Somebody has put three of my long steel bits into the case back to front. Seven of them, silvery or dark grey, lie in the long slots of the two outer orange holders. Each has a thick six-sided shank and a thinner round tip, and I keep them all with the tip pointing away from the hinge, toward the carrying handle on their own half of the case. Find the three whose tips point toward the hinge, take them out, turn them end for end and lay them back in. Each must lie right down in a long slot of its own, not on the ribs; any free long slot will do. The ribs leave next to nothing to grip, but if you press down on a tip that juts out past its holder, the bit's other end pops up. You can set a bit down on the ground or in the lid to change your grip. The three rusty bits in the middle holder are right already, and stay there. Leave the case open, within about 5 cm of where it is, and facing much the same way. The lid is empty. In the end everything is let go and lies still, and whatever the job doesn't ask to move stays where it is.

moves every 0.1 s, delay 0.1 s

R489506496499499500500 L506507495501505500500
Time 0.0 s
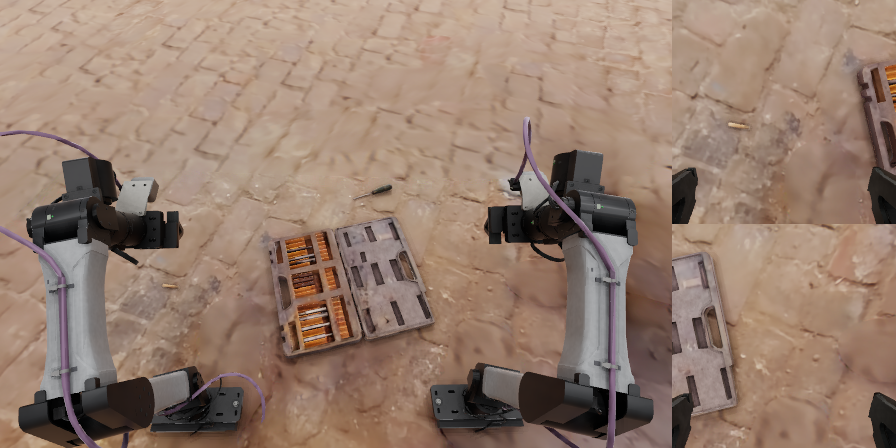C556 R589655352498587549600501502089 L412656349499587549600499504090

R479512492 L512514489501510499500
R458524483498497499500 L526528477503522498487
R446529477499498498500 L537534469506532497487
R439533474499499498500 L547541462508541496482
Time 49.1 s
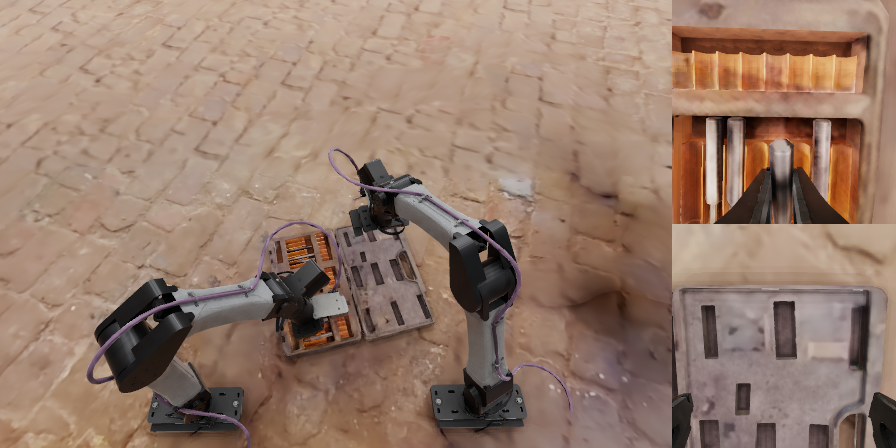C556 R527708388493595531597499525089 L491724325532595506527497404011

L515488509507504492491
L514486510507503492491
L514486510507503492491
L514486510507503492491
L514486510507503492491
L514486509507503492491
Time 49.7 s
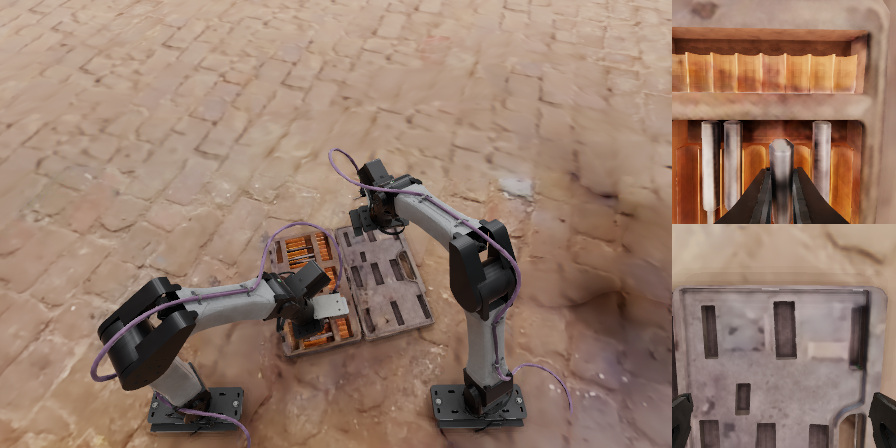C556 R527708388493595531597499525089 L491724325532594506525497403011

L513487508506502493491
L509489506504501495491
L506491503502501496491
L503495501
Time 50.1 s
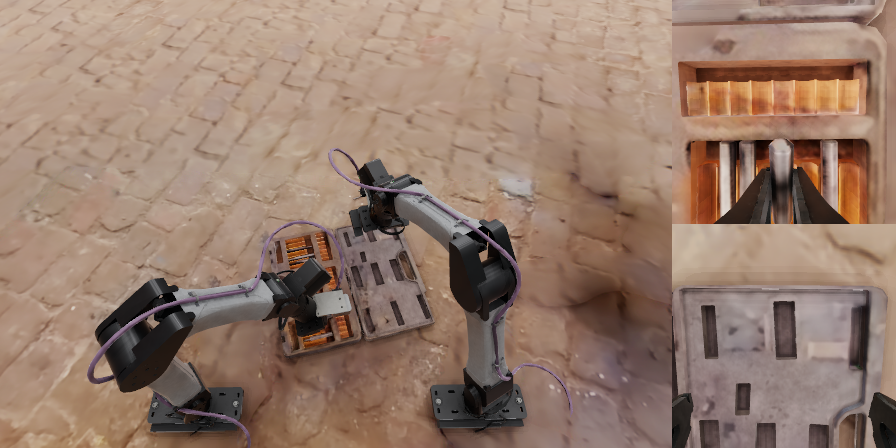C556 R527708388493595531597499525089 L494722327537592510523501403011

L501498500
hold
hold
hold
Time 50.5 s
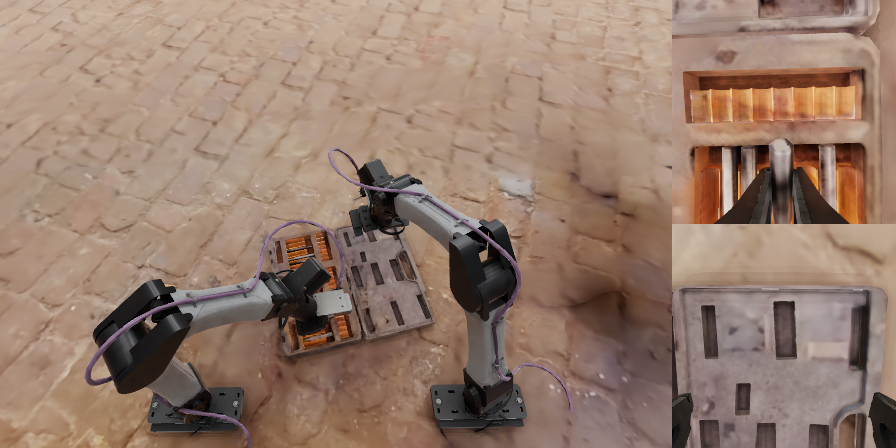C556 R527708388493595531597499525089 L495721327539592510522501403011

L499501500500499501508
L498503499
L496508499499499503500
L494512499498499505500
L493515498498499506500
L491518498497499507500
L488519497497499509500
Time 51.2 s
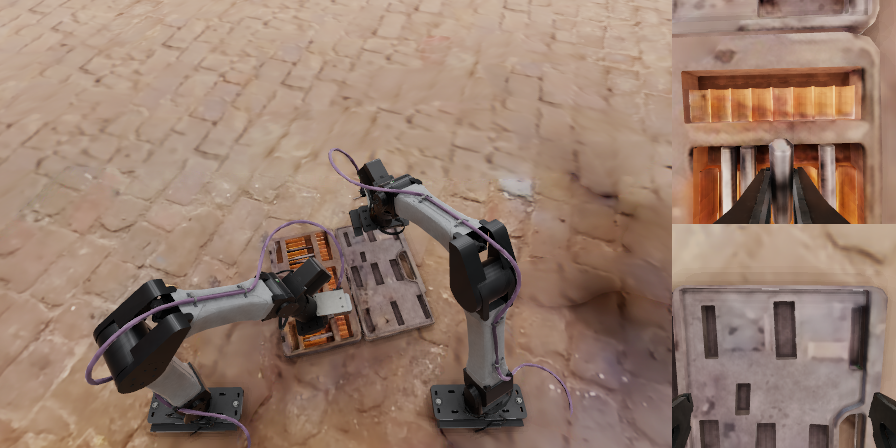C556 R527708388493595531597499525089 L494722327538592509522501402011

L486518497497499510500
L484515496498499510500
L482514496498499511500
L483514497498499510500
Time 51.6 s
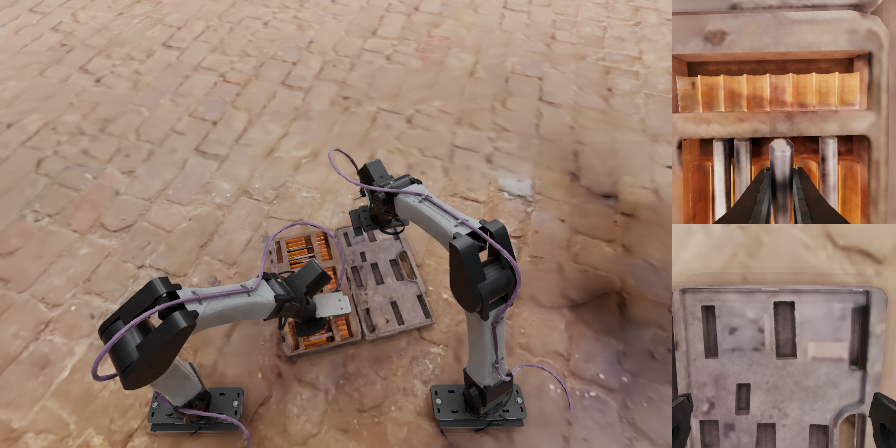C556 R527708388493595531597499525089 L493724326535593508523500403011

L484514497498499510500
L486515497498500509500
L488515496498500509500
L489514497498500508500
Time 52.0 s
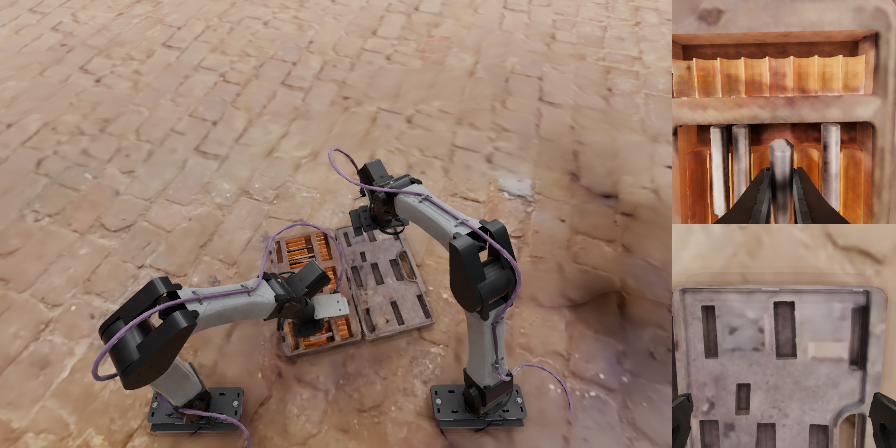C556 R527708388493595531597499525089 L491725326531595508523501403011

L490513497498499507500
L491512497498499506514
L491512497498499507507
L491512497498499506500
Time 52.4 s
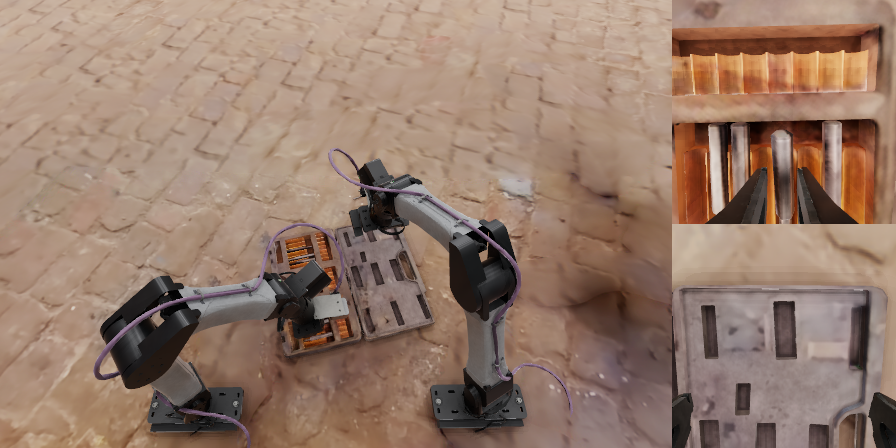C556 R527708388493595531597499525089 L491725326531595508523501403018

L491512497498499506500
L492509497498500505500
L494506498499500504500
L496503499
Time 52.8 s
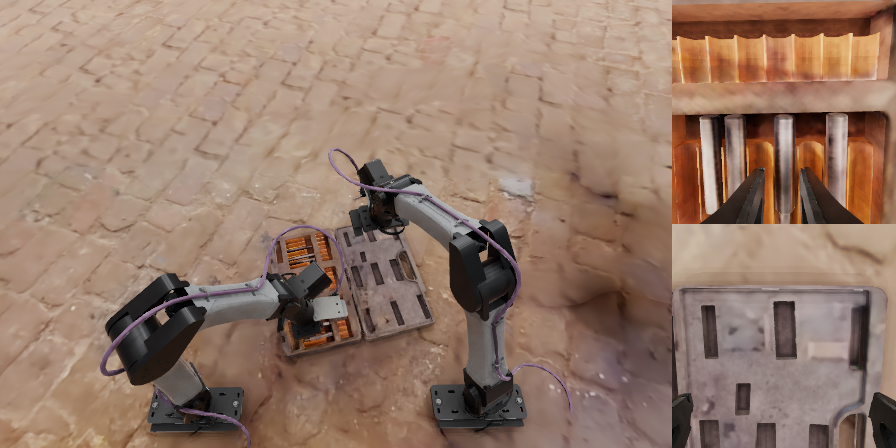C556 R527708388493595531597499525089 L489728326527596506523500403018

L498501499
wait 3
L502495501501500499500
L503491502502500497500
L504481507504500493500
L505470512507500490500
R491501500 L495468525508500485500
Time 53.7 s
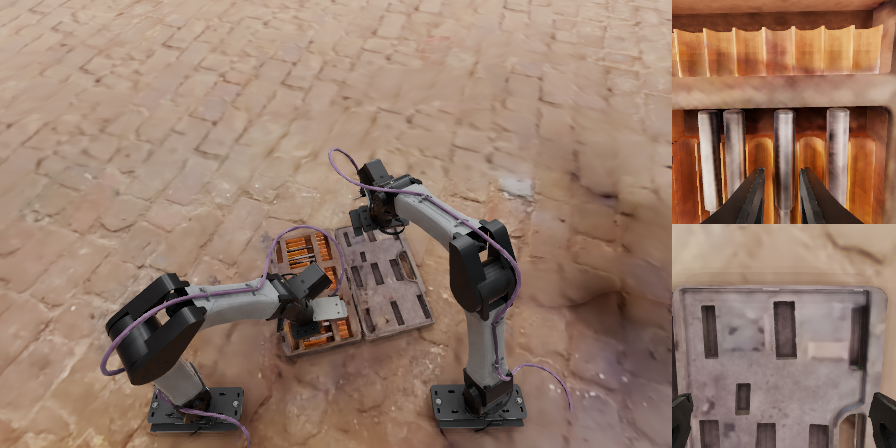C556 R527708388493595531597499525089 L489727326527596507523501403018

R481503499 L483471537507500482500
R459506498501501498500 L471480547504500481500
R441510500503502496500 L470484550504503479500
R431518500502503495500 L473483550505506477506
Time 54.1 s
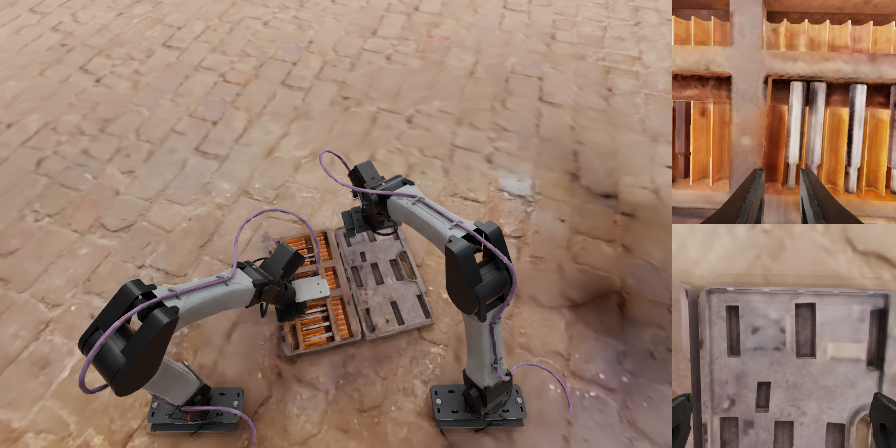C556 R519706387492594533596499527089 L480721338537592514529502404018

R432526497501504493500 L475483549506508476506
R451530499500506493500 L475484552506509475506
R467531502500507493500 L475480557508509473500
R489535505499506494500 L475476559509508473500
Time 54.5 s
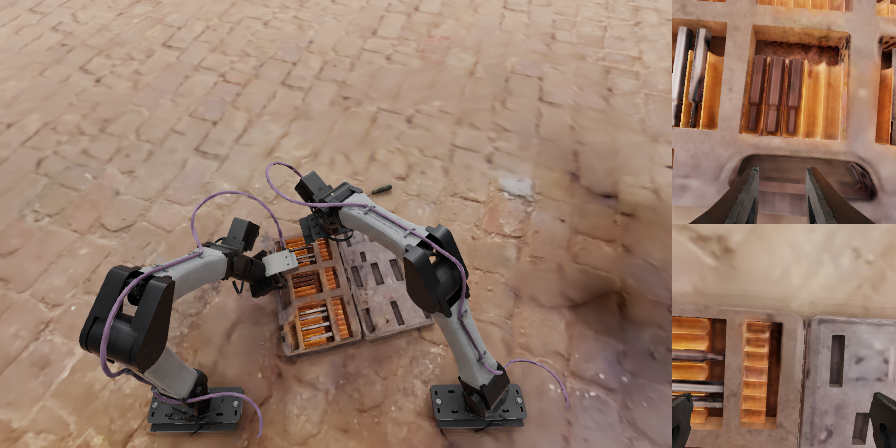C556 R494709385493593537595495530089 L465720354553584516532498405025

R501540509499506495500 L474476554509508474500
R508539509499505496500 L482481543508508476500
R506537510499504497500 L488487533506508478500
R506531509499504498500 L503498517504507481500
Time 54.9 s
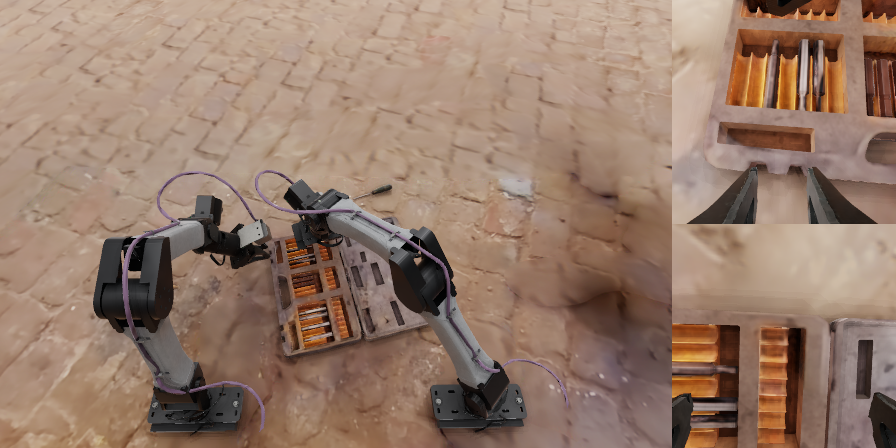C556 R491715385497593537596492528089 L454718374568570521531499405026

R506526508499503498500 L514505508504506484500
R506521506499503498500 L517505503504504487500
R506520505499503498500 L515503503505503489500
R506520504499503498500 L511498503504502491500
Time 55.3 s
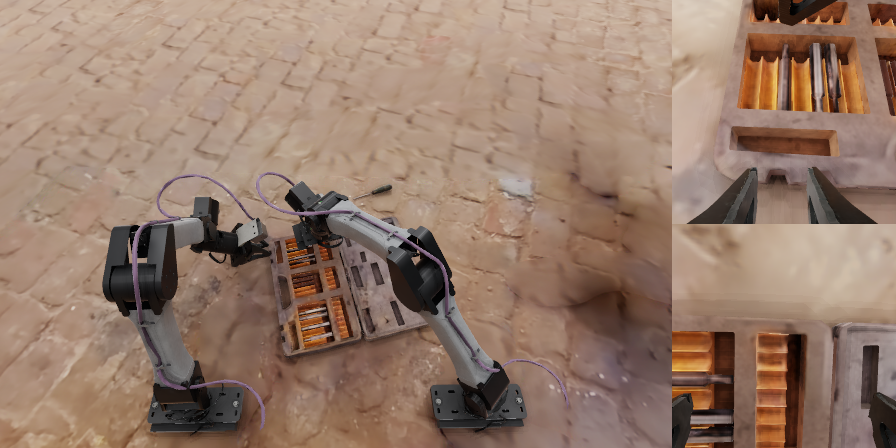C556 R491717386497593537596493527089 L455722376575563519527497404026

R506520504499503497500 L508494503503501492500
R506518503499502497500 L506493502501501493500
R505514502 L506494500500500493500
R502505502 L506494499500500494500
